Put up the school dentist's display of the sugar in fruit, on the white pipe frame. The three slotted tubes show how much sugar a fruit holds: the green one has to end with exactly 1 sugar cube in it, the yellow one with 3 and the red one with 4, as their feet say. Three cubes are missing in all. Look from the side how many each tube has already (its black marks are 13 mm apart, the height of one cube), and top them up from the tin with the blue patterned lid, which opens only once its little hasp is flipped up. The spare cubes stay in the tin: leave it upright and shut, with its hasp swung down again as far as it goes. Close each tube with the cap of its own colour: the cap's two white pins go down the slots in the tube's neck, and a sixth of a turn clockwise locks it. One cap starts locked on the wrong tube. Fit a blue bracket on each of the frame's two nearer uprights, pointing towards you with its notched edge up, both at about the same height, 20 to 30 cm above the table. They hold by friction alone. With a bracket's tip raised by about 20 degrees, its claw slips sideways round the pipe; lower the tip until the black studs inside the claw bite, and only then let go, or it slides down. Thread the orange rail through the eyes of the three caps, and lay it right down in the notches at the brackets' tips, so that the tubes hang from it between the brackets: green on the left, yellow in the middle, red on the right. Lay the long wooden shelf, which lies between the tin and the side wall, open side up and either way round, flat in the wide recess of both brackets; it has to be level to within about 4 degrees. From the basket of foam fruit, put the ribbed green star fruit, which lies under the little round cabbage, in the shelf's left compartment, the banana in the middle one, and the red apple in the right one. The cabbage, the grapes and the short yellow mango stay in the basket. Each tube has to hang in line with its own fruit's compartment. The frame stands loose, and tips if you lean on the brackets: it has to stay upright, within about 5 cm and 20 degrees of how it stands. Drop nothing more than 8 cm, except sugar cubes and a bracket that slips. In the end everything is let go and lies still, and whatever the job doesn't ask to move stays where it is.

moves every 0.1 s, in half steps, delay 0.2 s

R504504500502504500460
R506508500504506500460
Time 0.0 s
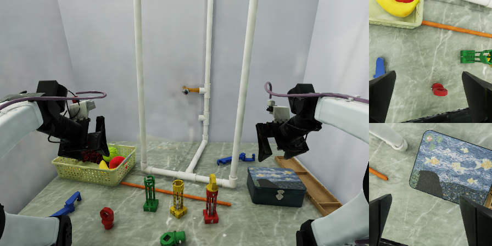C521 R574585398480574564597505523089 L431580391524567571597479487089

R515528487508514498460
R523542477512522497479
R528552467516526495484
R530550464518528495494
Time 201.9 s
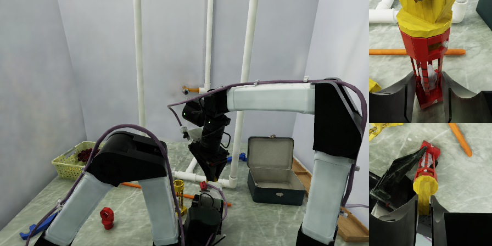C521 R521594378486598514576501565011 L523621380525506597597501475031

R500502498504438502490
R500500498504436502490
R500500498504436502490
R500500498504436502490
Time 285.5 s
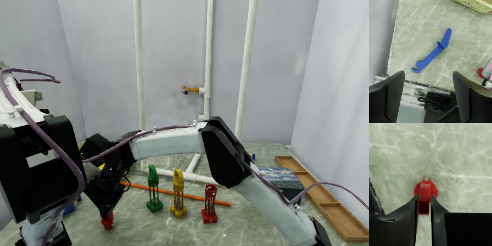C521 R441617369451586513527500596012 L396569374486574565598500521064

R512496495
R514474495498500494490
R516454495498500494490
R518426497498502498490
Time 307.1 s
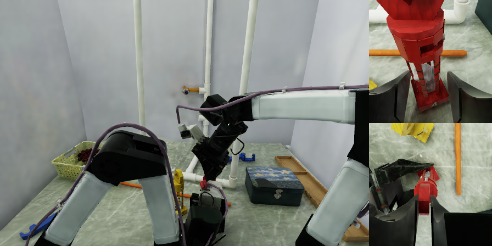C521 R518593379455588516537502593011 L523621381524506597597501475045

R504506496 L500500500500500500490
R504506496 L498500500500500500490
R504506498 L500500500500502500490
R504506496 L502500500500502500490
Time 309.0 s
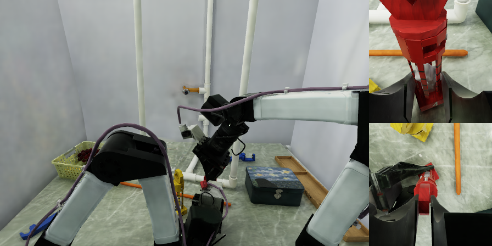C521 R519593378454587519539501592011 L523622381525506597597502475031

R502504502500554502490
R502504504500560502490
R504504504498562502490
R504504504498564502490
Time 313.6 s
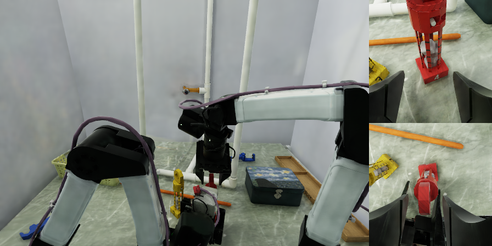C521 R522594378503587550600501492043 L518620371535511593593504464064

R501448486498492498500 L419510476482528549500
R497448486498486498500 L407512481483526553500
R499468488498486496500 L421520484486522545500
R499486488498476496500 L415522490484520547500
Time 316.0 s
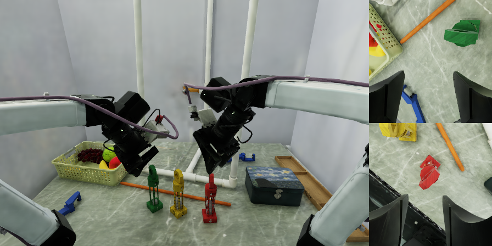C521 R522581376464586535570501571043 L460587391519582554557536426064

R486510499502454508500 L494500538469534516500
R486510499502450508500 L498508538467538514500
R488510499502444508500 L504520548467544512500
R488512499502440508500 L507534552466546510500
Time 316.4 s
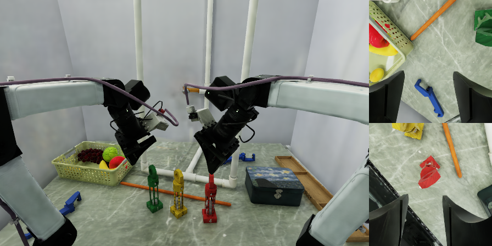C521 R522580376457586528554500584043 L457585400515590540547530417064

R490514496502436508500 L516552535466552508500
R492518494502434508500 L521558527468556506500
R496528492500436506500 L527564521470558503500
R498536492498438504500 L527570519472558503500
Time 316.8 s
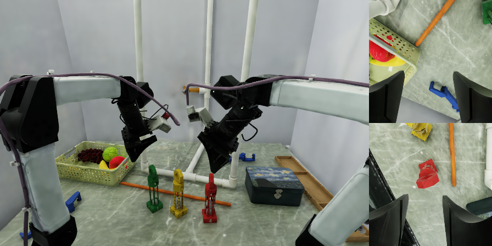C521 R522580377449584519531498595043 L457591410513596524530519406064

R496538494494452502500 L529576513474558501500
R496540494490466500500 L529580511476558501500
R494534492488478501500 L524556503482544499500
R494528492488486501500 L524550501484540499500
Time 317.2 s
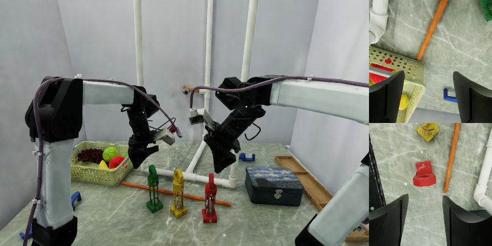C521 R523581377445583511511495599043 L460601413512599510508509401064

R494524492488492503500 L524544501486536497500
R494524492488494503500 L524546501486536497500
R492522494488496503500 L522540497486530497500
R492522492488496503500 L524536495488526497500
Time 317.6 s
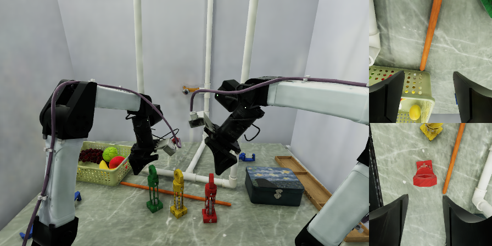C521 R523582377445583507505495600043 L460610414509600500491501400064

R494522494488498501500 L524530493488524497500
R496516494492498500500 L524528493488522499500
R496506498 L522528493488520499500
L520526493488518499500
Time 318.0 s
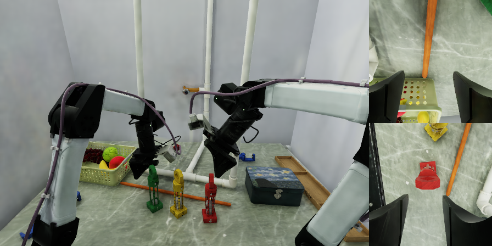C521 R523585376445584502504500600043 L461614414507600495482497402064

L518522493490516498500
L518522493490514500500
L516522491490512500500
L513518489490510500500
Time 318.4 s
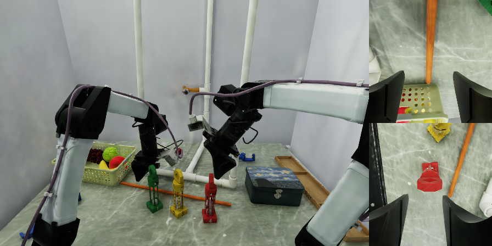C521 R522585376445583501503501600043 L463617415506600493477494403064

L509512490492508500500
L508508492492508498500
L508506492494506498500
L506506492492506498500
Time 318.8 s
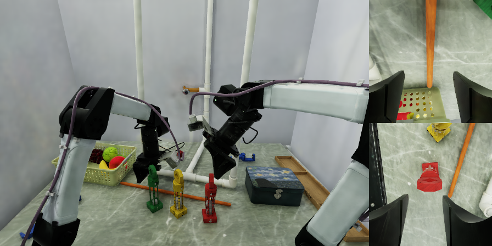C521 R522585376444583501503501600043 L463619415505600492475493403064

L506508490492506500500
L506506490492506500500
L503504488494504498500
L504500490
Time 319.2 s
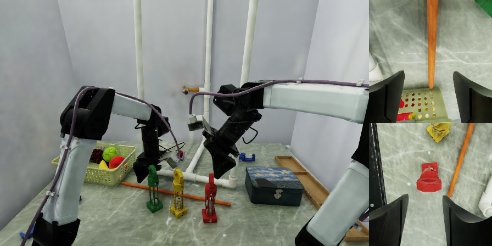C521 R522585376444583501503501600043 L464619415504599491474492404064

L502500492
L502498494
L502500496
L500498496
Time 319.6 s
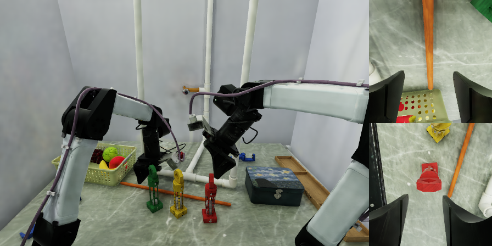C521 R522585376444583501503501600043 L464620414505599489472491404064

hold
hold
hold
hold
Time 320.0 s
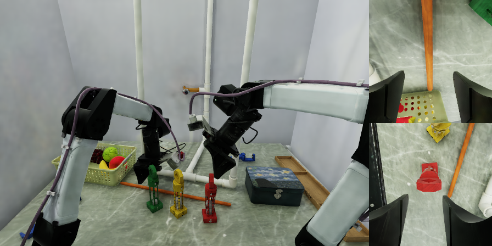C521 R522585376444583501503500600043 L465620414505599488472490404064

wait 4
R500506502500500500512 L498506498500500500495
R498512504500500500512 L500514498500500500495
R494526504500500500509 L500526500500500500490
R492538504 L502534504502500500490
R494536504 L504532510504500498490
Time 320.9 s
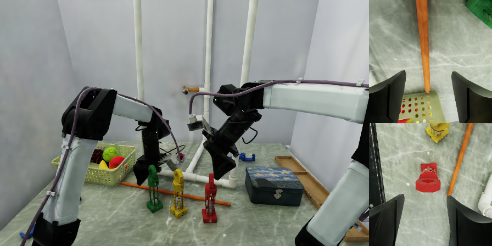C521 R522585377444583502503500600055 L464621412504599486472488405059

R492530504 L507532512506500498490
R490526506 L507532514506500498490
R492528502 L507532514504500498490
R492528500 L507532514504500498490
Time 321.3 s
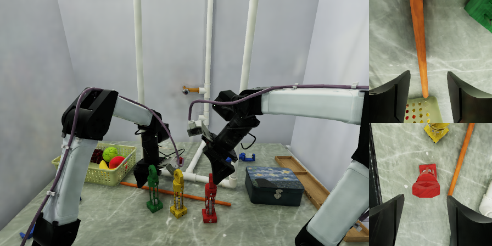C521 R521590377444583503504499600055 L463625411504599487472488405044

R492524498 L507528512504500500490
R492520498 L506532510502500500493
R492522498 L504534508
R494520498 L504532508
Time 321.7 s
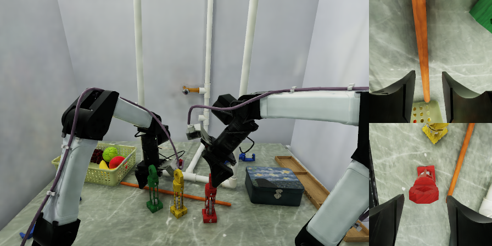C521 R521592378444583503503499600055 L464627412505599488472490404031

R496518496 L504530506
R496514496 L504526508
R498512494 L504524508
R498512494 L504524506
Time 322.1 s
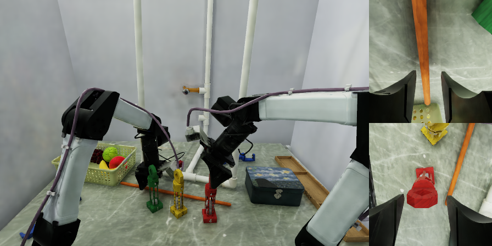C521 R520593378444583503503498600055 L464628412506599489472491404031

R500512494 L502524506
R500510494 L502522504
R500506498 L502512504
L502504504
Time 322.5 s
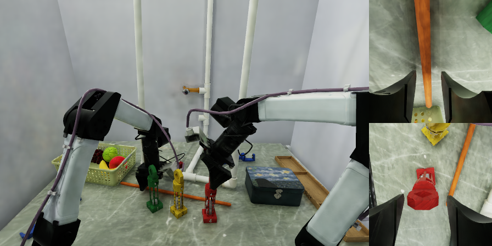C521 R520594378444583503503499600055 L464630412505599488472490404031

hold
hold
hold
R500498500500498500460 L500504502500502500470
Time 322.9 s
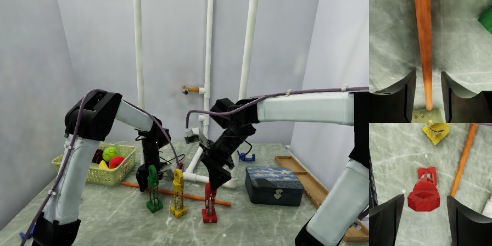C521 R520595378445583502504500600055 L464630413505599488472490404031

R500498500500498500460 L500504502500502500470
R500498500500498500460 L500502500500500500481
R500498500500498502463 L500502500500500500489
R500498500500498502463 L500502500500500500489
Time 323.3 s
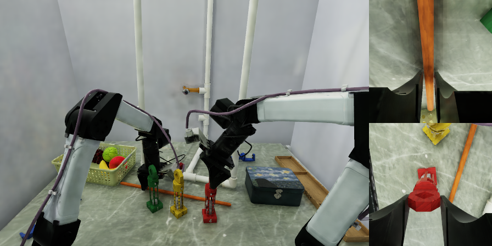C521 R520595378445583502504500600037 L464630413505599488472490404012

R500498500500498500463 L500502500500500500489
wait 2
R500498498
R500500498
R504494494 L498502498
R506488492496500498490
R509466488496498498490 L500494492498500502490
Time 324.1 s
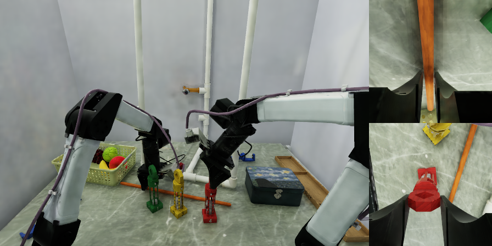C521 R520595377445583502503500600037 L464630413505599488472490404012

R511444485496496496490 L499488488496500504490
R531440482498494500490 L507464486496498504490
R553450475500490500490 L515444481494498504490
R578474466498490500490 L521418483500494500490
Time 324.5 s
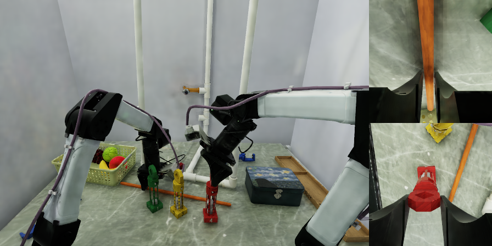C521 R521589377446584500501501600037 L464630412505599488472490404012

R592482459500490502490 L522402493506490496490
R582488458500488504490 L516404495508488494490
R582496452498486504490 L512386497513486489490
R582498450496486502490 L512370497519484487490
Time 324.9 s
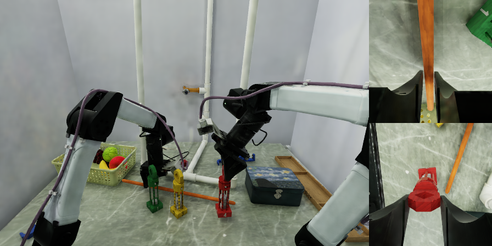C521 R534586375446584501500499600037 L467624411504599487474488404012

R576498452496486502490 L510372496519484485490
R578496452498486504490 L508368492523484487490
R578498450498486504490 L505370488523482489490
R570500453496488504490 L501382484522484491490
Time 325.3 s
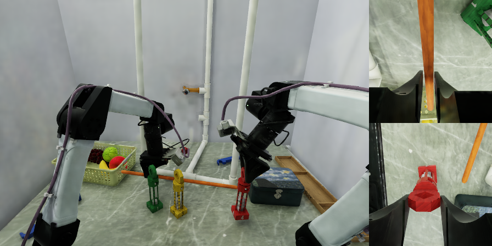C521 R546586372447585500497499600037 L468611411509599495479497402012

R570504455496490504490 L499382476528486495490
R570506457496490506490 L492382468534486498490
R560506461498492506490 L488394467534486500490
R546512464496494506490 L486404451536488500490
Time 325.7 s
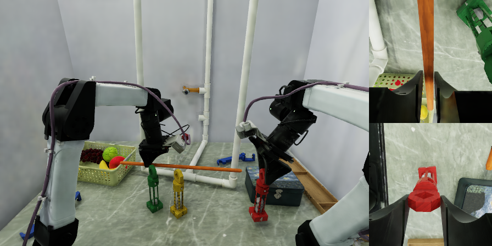C521 R560586370447585501497497600037 L470598408512599505484507402012

R530518468496496506490 L477424437536486500490
R523520473494500506490 L477442441534488502490
R507520478492504506490 L487450439536486496490
R491518480492504506490 L493456442536482492490
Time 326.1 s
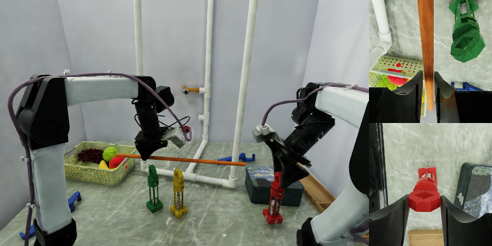C521 R568588368447585503498495600037 L469588397511598518484519403012

R481520483492506506490 L495466440534480490490
R477516485494506504490 L501472436529476489490
R473510487494506504490 L505476438525472489490
R471504487494506506490 L507484440521470489490
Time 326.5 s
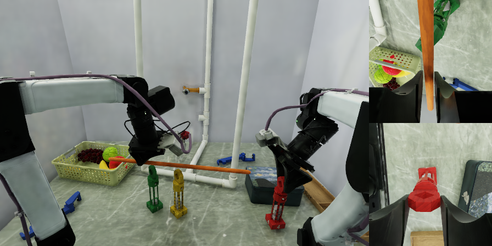C521 R568592368447585502499497600037 L469585385512595529486530406012

R475504485494506506490 L513490439520470493490
R477504483494504506490 L511496441518468495490
R479502481494504506490 L510496449516470495490
R483500483496504506490 L506504464514474497490
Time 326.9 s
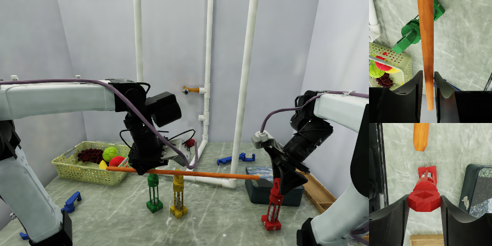C521 R566592368447585501498497600037 L474585373511593535492536407012

R485498485494504506490 L503510480512478497490
R487498485494504506490 L503514488512484499490
R487498485494504506490 L502506498512486499490
R487498485494504506490 L502504506512490497490
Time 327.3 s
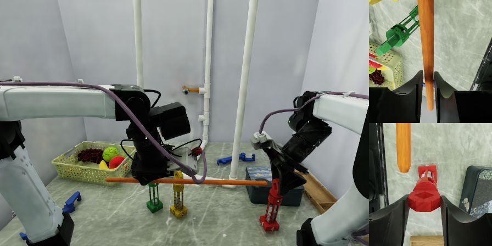C521 R565592367447585501497497600037 L475588366509593537497537407012

R489500485494504506490 L503504514512492495490
R491500486496502504490 L503508516510494496490
R494500490 L505508516510496494490
R498500492 L507500516512496493490
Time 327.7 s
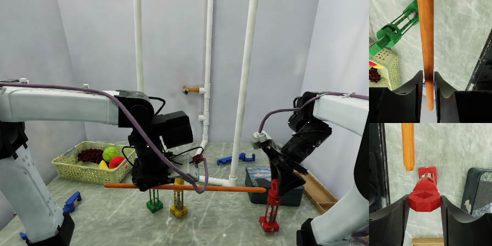C521 R564592366445584501499498600037 L475591364506593537498537407012

R500500496 L505500516510496494490
L501500514510496496490
L501498514510498496490
L501494514510498496490
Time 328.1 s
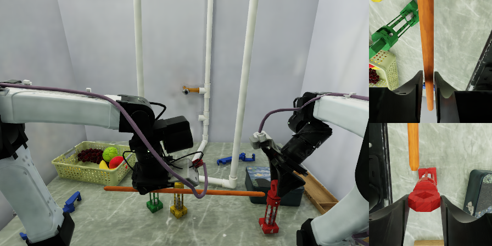C521 R563592366445583500499499600037 L475593364506593537498537407012

L505490514512496493490
L505488516512496493490
L505488516512496493490
L503486516510496494490
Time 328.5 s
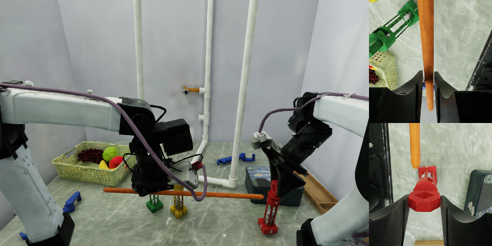C521 R563592365445583500499499600037 L475594364505593537497537407012

L503488514510498494490
L500488510508498494490
L500490506506498496490
L498492502
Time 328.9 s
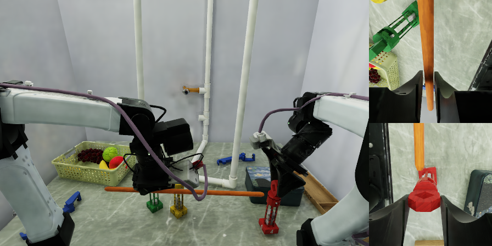C521 R563592365445583500499499600037 L475594366506591540498540408012

L500498500
hold
hold
hold
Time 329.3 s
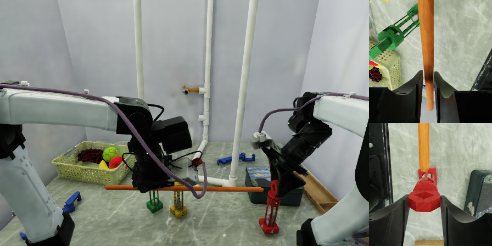C521 R563592365445583500499499600037 L475593366507591542499542409012

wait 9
R494504500
R488508501
R484510501
R482512501
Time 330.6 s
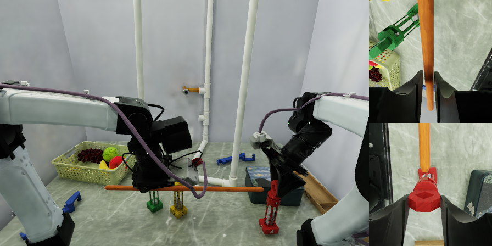C521 R563593365445583499498499600037 L475593366507591542500542409012

R482508505
R484506505504506500490
R486502507504506500490
R486500507502506500490
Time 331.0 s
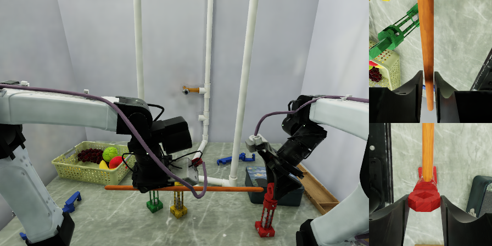C521 R560594365445583498496501600037 L475593366507591542500542409012

R488500507502506500490
R492500506502506500490
R496500506504506500490
R498500506504506502490
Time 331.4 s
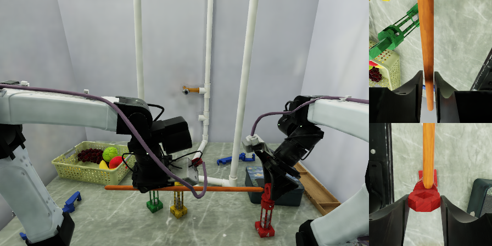C521 R559594365445583497497501600037 L475593366507591542500542409012

R498500504
R498500504
R498500504
R498500504
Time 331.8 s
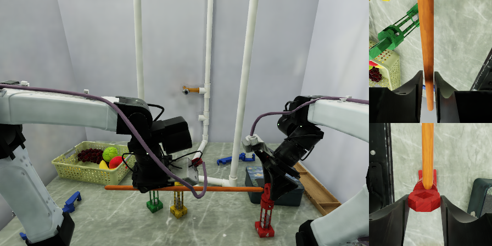C521 R559594365445583499498501600037 L475593366507591542500542409012

hold
hold
hold
hold
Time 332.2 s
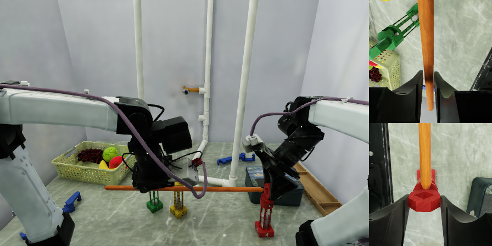C521 R559594365445583500500500600037 L475593366507591541500542409012

R494498500
R488498503
R482498503
R478498501
R480498501
R482498501
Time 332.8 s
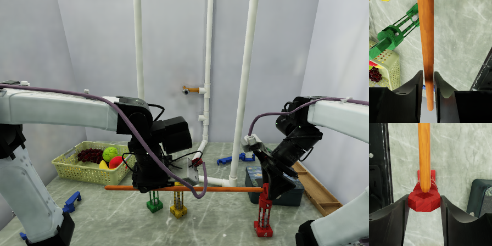C521 R557594365445583500499500600037 L475593366507591541500542409012

R482498503
R482500503
R482500503
R482500503
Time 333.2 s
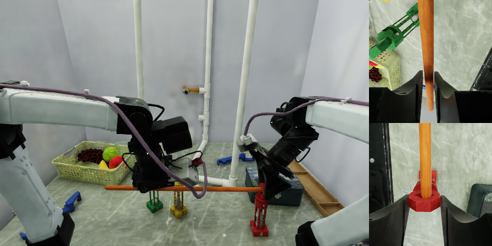C521 R554594365444583500499500600037 L475593366507591541500542409012

R484500503
R484500503
R484500503
R484500503
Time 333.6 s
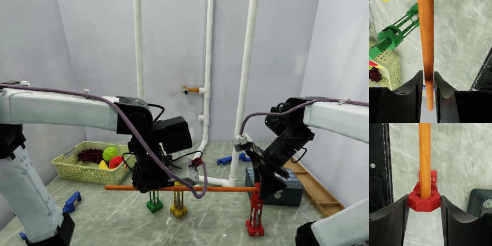C521 R551594365444583500499500600037 L475593366507591541500542409012

R484500503
R486500505
R488500507
R488500507
